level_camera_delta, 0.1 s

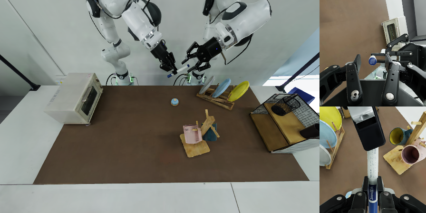R 88 399 534, 65 71 -26, -37 0 -93, 14. L 138 355 515, -74 66 -9, -66 -71 26, 50. Camera 799, 1 80 60, 100 -1 0

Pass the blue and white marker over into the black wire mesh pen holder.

R500500500500500500486 L501502499500500500481
